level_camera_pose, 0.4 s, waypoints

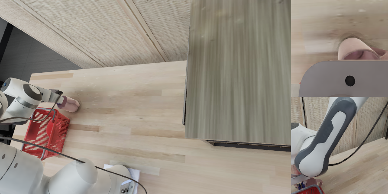R -898 777 336, 0 100 0, 98 0 -19, 5. Camera 869, -38 87 32, 91 40 0
R276694334500600500598500481005

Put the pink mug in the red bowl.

R276691335500600500598500481000
